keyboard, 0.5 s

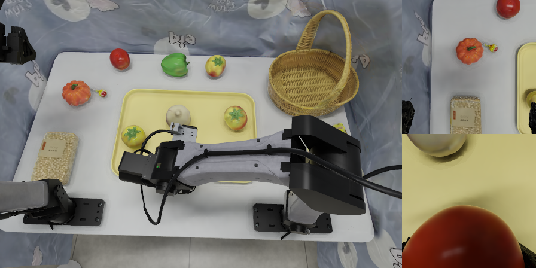R -49 645 232, 4 84 53, 98 6 -16, 73. L -395 408 375, 0 89 46, 100 2 -4, 94. Camera 724, 0 90 43, 100 0 0

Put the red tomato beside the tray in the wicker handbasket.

R> d39 r36 w37 i2 e7 l2 x6
